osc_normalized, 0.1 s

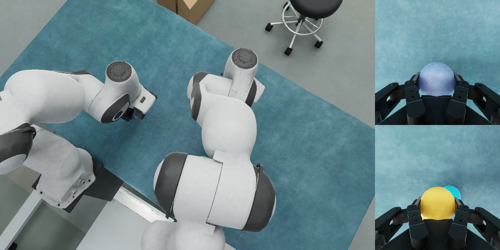R 491 -109 120, 0 0 -100, -100 0 0, 52. L 291 166 78, -1 0 -100, -100 -2 1, 53. Camera 60 -202 1264, 23 14 -96, 54 -84 0

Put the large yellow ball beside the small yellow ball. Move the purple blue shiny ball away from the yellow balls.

[0.042, 0.080, 0.000, 0.000, 0.000, 0.000, 0.25, -0.001, 0.002, -0.033, 0.000, 0.000, 0.000, 0.24]
